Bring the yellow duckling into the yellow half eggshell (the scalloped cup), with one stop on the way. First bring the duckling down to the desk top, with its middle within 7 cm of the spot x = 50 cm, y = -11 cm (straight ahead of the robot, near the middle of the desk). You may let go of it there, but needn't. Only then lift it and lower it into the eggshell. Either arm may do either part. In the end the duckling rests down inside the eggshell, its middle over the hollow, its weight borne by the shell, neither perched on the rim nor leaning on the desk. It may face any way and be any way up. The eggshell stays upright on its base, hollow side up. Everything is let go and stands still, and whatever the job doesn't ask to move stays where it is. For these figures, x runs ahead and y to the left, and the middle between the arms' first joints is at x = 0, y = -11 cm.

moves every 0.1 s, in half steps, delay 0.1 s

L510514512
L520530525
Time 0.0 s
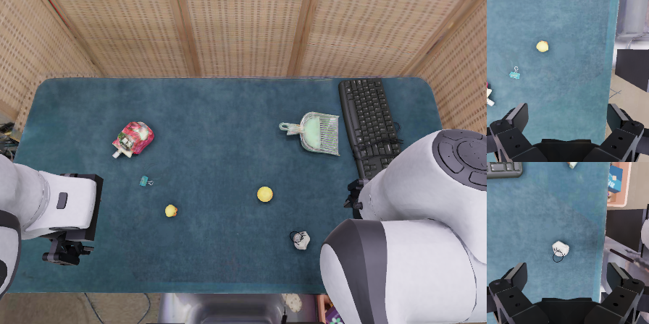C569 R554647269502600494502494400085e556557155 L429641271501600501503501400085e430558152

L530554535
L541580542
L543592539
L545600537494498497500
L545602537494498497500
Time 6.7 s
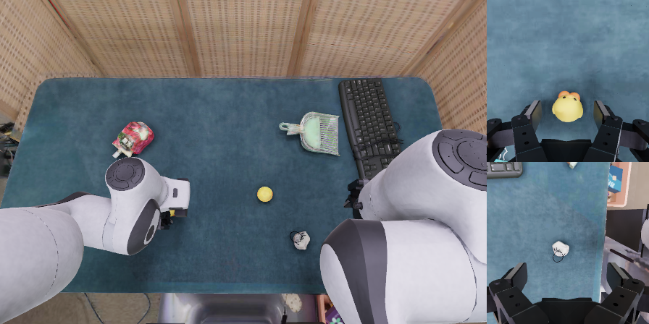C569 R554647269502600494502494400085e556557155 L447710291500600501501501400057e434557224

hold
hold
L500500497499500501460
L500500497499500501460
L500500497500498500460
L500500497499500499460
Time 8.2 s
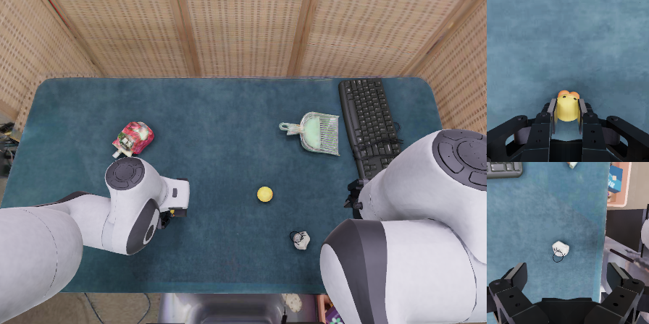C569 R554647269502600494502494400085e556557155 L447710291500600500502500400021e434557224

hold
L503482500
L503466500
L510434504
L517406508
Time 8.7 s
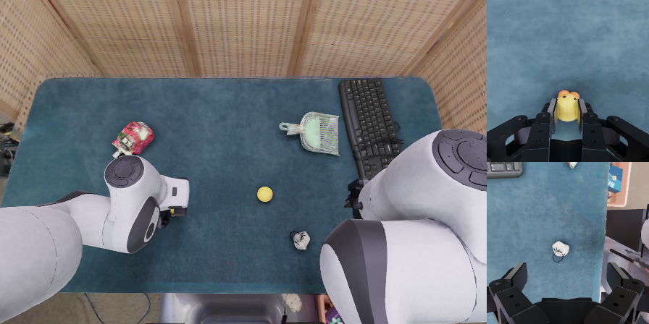C569 R554647269502600494502494400085e556557155 L447710291501600499502499400021e434557223

L514414505
L508436500
L501464493
L497486489
L497496486
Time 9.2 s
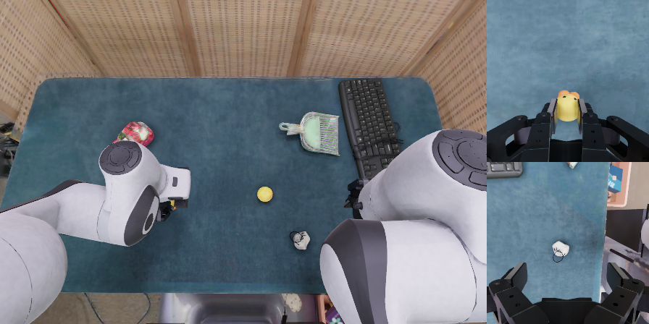C569 R554647269502600494502494400085e556557155 L450699294501600500501500400021e434554215

L497498486
L497496489
L497494492
L498492496
L499492499
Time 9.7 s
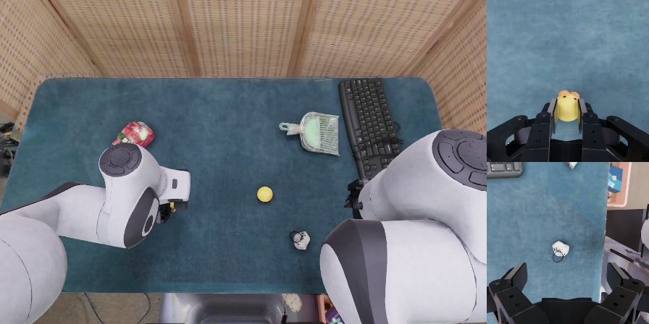C569 R554647269502600494502494400085e556557155 L449699292501600499501499400021e434554214

L500494500
hold
hold
hold
L501504501
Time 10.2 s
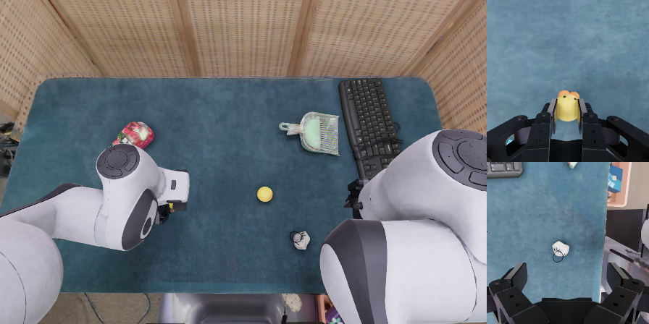C569 R554647269502600494502494400085e556557155 L449698292501600500501500400021e434553213

L501504501
hold
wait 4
L517492511
L534480519
L557474533
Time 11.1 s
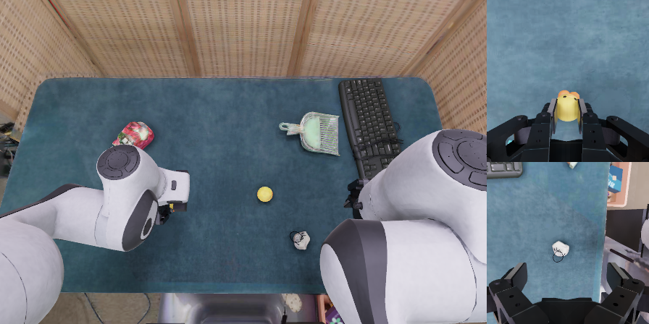C569 R554647269502600494502494400085e556557155 L450698292501600500501500400021e434553213

L577470543
L582470545
L586478549
L586490552
L585498553494496503490
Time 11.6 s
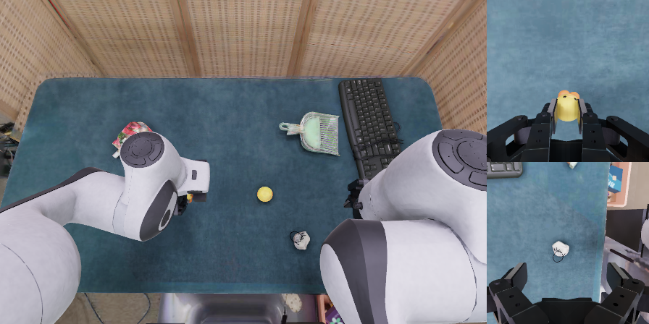C569 R554647269502600494502494400085e556557155 L463692298502600503500503400021e437553213

L585510556494498503490
L585516559496498504490
L582518559494498506490
L579530559496500507490
L575540561496500507490
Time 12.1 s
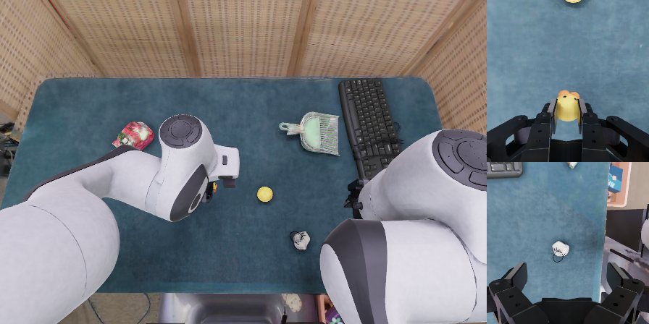C569 R554647269502600494502494400085e556557155 L479692305503600502502502400021e441557221

L565544557497500506490
L549556547497500506490
L532560539499500507490
L519558532499500507490
L511544529502498507490
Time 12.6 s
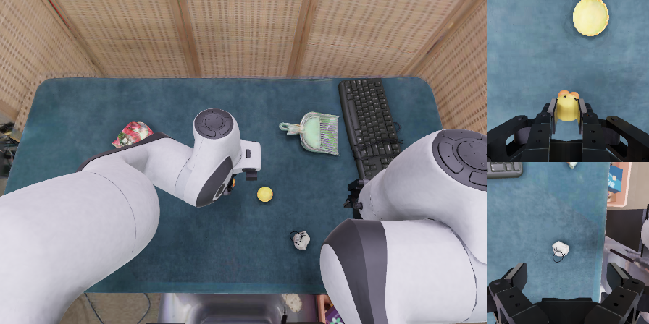C569 R554647269502600494502494400085e556557155 L490700310503600500501500400021e446563231

L505536527502498507490
L501530525503500506490
L498526526503500506490
L498524526503500506490
L498524523503500506490
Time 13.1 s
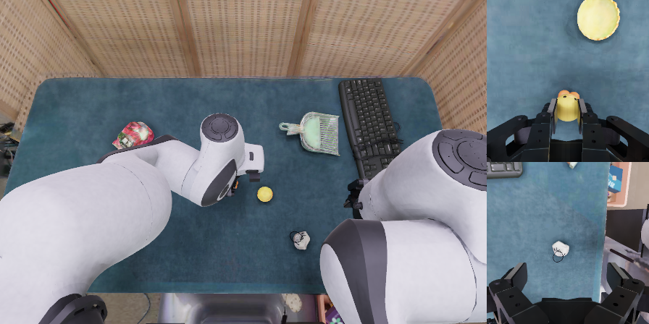C569 R554647269502600494502494400085e556557155 L492707311503600499502499400021e447567236

L499524524503500506490
L499524521503500506490
L499520521503500506490
L499514521503500506490
L498510523504500507490
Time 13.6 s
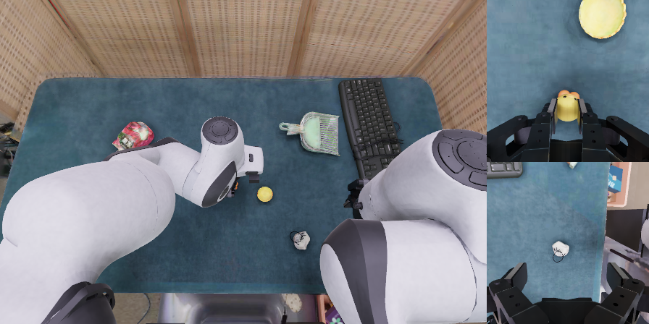C569 R554647269502600494502494400085e556557155 L492710311503600499502499400021e448569238

L498506523504500507490
L499504521503500506490
L499506518
L499506513
L497506506
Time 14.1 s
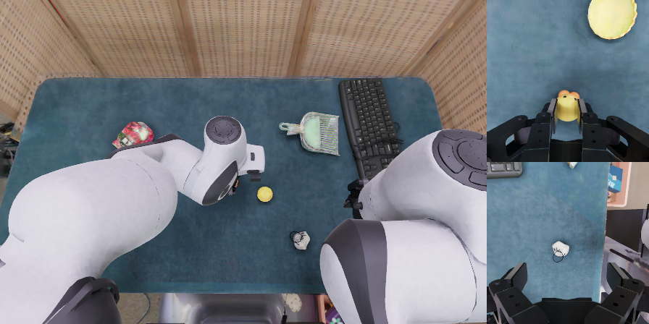C569 R554647269502600494502494400085e556557155 L492710314501600501502501400021e449569239

L496504502
hold
L496500499
L497500497
L497500497
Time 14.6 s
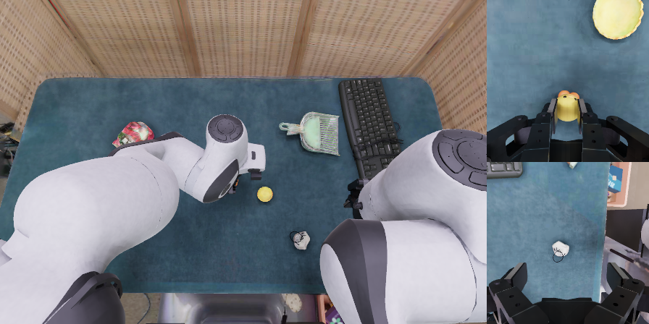C569 R554647269502600494502494400085e556557155 L492711314500600500502500400021e449570240

L497500497
hold
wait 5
L501480496
L503460497
L514426491
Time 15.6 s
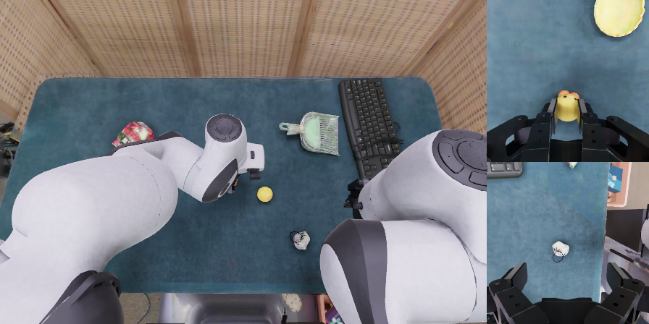C569 R554647269502600494502494400085e556557155 L491711314500600500502500400021e448570240

L525394488
L550394476
L571406466
L577430460
L577460457
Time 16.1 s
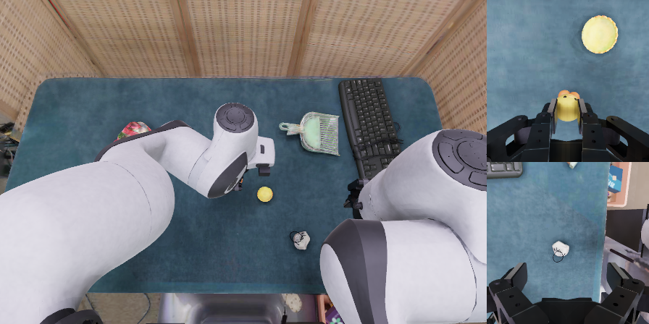C569 R554647269502600494502494400085e556557155 L497698313499600500501500400021e448565234

L571478460
L561488467
L552488475
L542488482
L538490486
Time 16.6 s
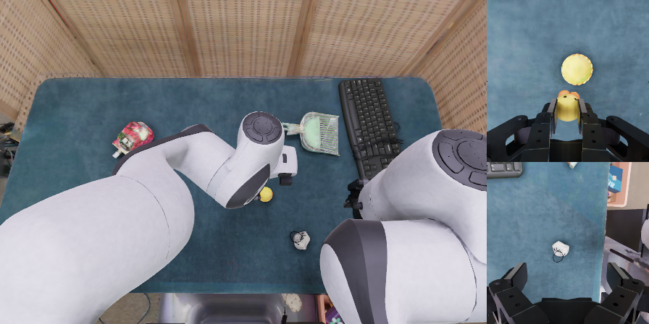C569 R554647269502600494502494400085e556557155 L508696306499600500501500400021e451564231

L535492489
L534494491
L534494491
L534496491
L534496491
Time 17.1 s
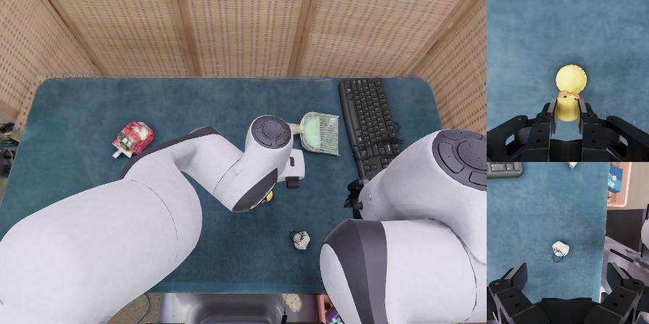C569 R554647269502600494502494400085e556557155 L512695304499600500501500400021e452564230

L530496492
L524496495
L520496497
L517494500
L517494500
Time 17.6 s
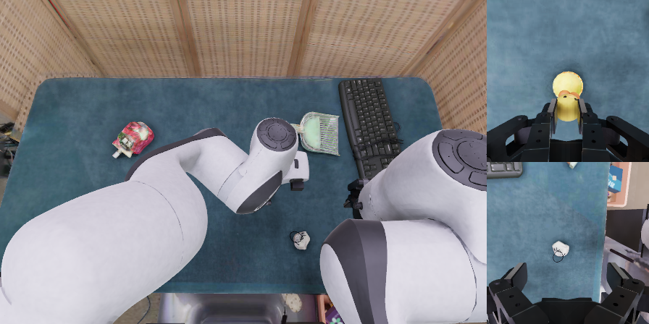C569 R554647269502600494502494400085e556557155 L514696303500600500501500400021e453565231

L514494500
L510496498
L504498498
hold
hold
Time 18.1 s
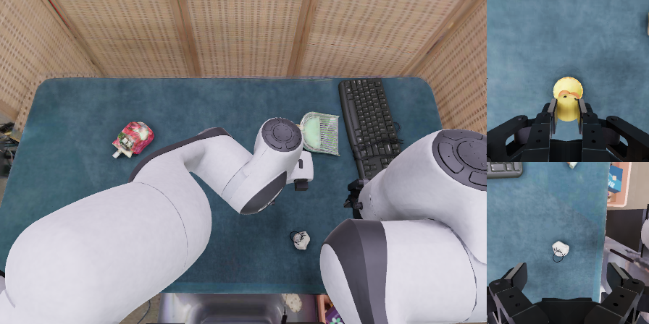C569 R554647269502600494502494400085e556557155 L516695303500600501501501400021e453565230

hold
hold
hold
hold
hold
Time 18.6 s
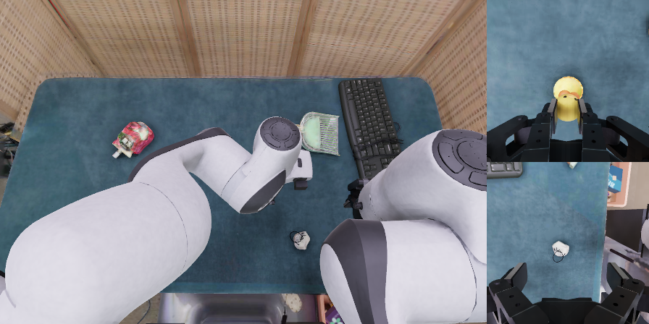C569 R554647269502600494502494400085e556557155 L516695303500600500503500400021e454565230

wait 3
L499518499
L499534499
L499540499
L501542501
L503538503
L503532506
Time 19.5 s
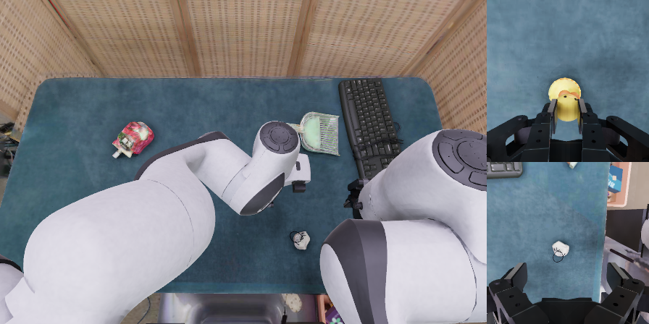C569 R554647269502600494502494400085e556557155 L515700302500600498503498400021e455566232

L504526507
L503522508
L503514508
L503514508506502500490
L503516508506502500490
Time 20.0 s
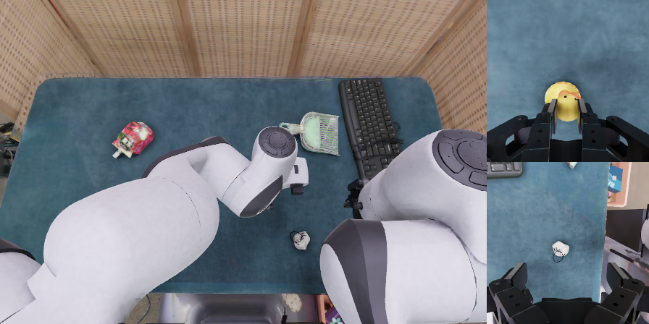C569 R554647269502600494502494400085e556557155 L515705302500600498503498400021e456568234

L502514510506502500490
L502512510506502500490
L502508510506502500490
L502504510506502500490
L502502510506502500490
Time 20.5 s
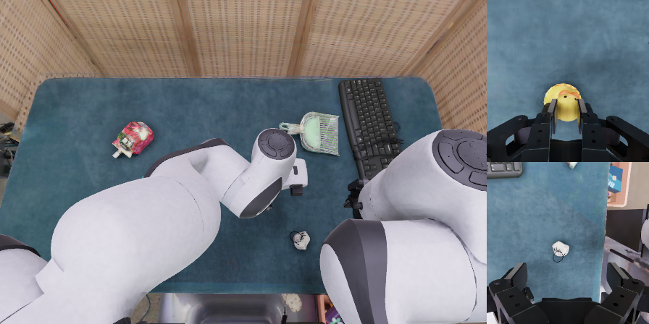C569 R554647269502600494502494400085e556557155 L515706302500600498503498400021e456569235

L502502510506502500490
L502502507
L500502506
L500502503
hold
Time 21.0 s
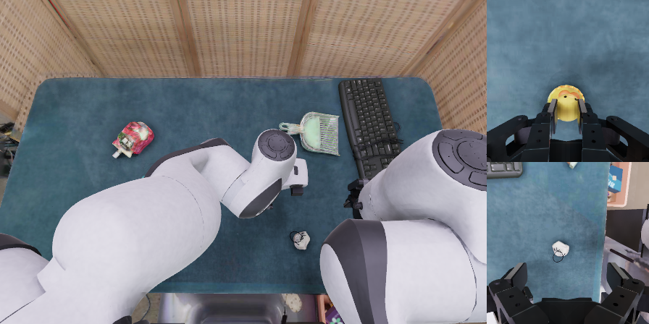C569 R554647269502600494502494400085e556557155 L516706303501600500501500400021e456569235

hold
hold
hold
L500500500500498500524
L500500500500500500524
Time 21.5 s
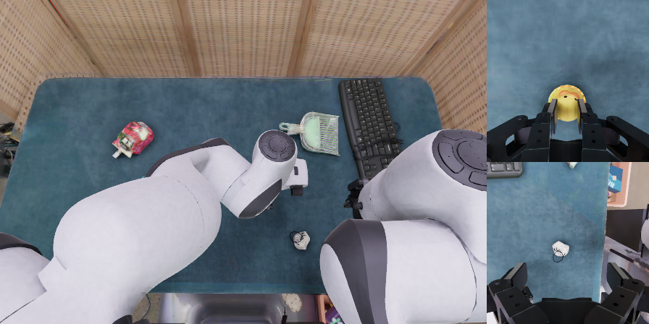C569 R554647269502600494502494400085e556557155 L516707303500600500502500400021e456569236

L500500500500500500524
L500500500500500500515
hold
hold
hold
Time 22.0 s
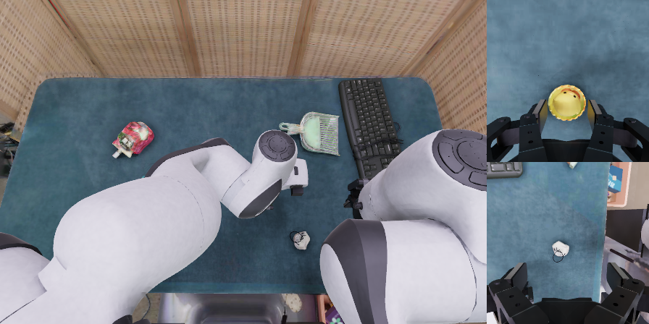C569 R554647269502600494502494400085e556557155 L516707303500600500502500400045e456569235

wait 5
L500478500
L500454500
L499416499500500500515
L497380494499500501515
L494372489499500501538
L493378485497500500526
L492416479494500497523
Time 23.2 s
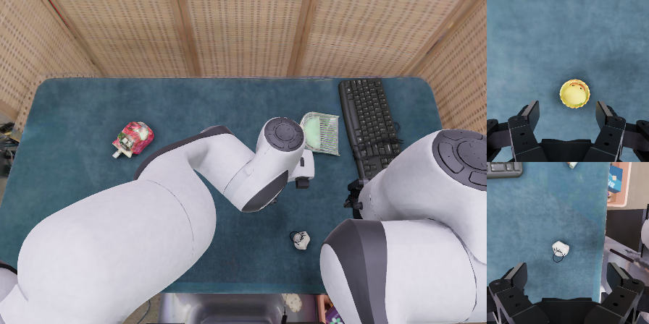C569 R554647269502600494502494400085e556557155 L517693306499600503501503400068e454565231

L494454478491498497511
L495484476490500496500
L495498476490500496500
L498500476490500496500
L498500476490500496500
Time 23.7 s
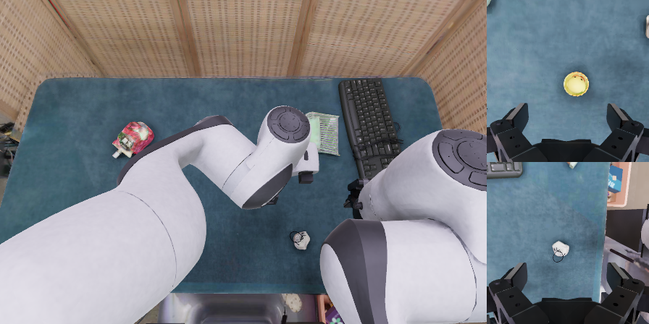C569 R554647269502600494502494400085e556557155 L516685306498600504502504400085e452562226

L497500480493502496500
L497498486
L496496493
L497494494
L497492497
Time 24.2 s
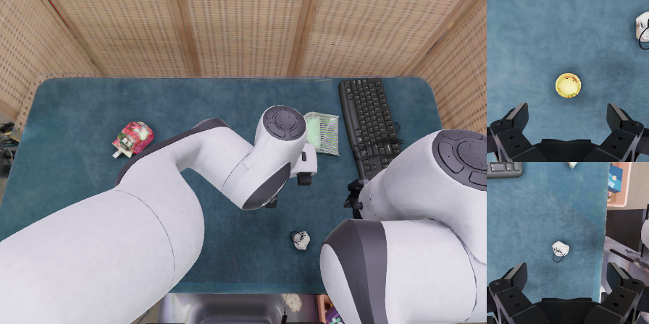C569 R554647269502600494502494400085e556557155 L516686303500600500502500400085e452562226

L497492497
L499494499
hold
hold
hold
